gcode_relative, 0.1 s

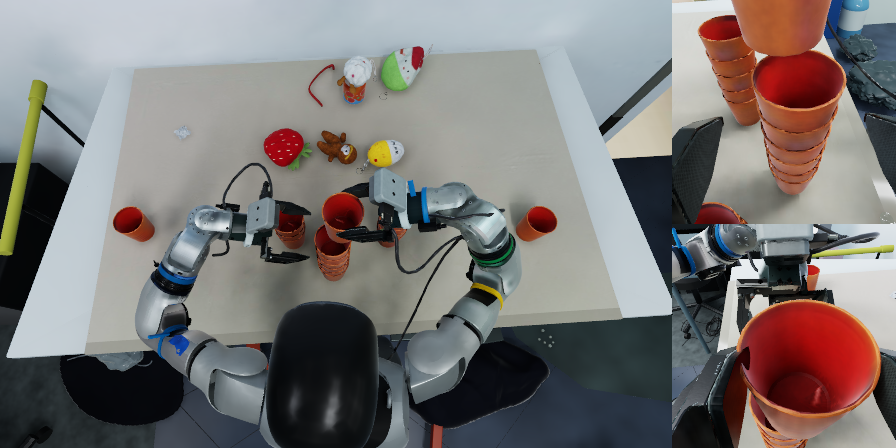R 247 -32 307, 13 93 -34, 99 -13 2, 67. L 248 39 226, -7 -93 -36, -100 8 -2, 80. Camera 2 1 872, 38 -3 -93, -9 -100 0

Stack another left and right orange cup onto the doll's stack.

T1 G91 G1 X-1.0 Y2.4 Z-0.9 A-0.1 B-0.1 C0.4 S55.3
T2 G91 G1 X4.7 Y20.7 Z1.0 A-1.0 B0.4 C3.0 S81.6
